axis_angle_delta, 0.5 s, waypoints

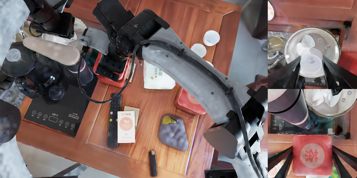R 390 96 101, 10 43 -90, 95 -31 -4, 95. L 496 239 104, 23 -1 -97, -25 -97 -5, 54. Camera 163 30 626, 25 -3 -97, -4 -100 2

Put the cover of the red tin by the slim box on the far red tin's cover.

right position: 0.1 0.0 0.2; rotation: -0.10 -0.98 0.16 0.9; gripper: 9.2
left position: 0.0 -0.1 -0.5; rotation: -0.19 0.97 -0.17 0.4; gripper: 4.9
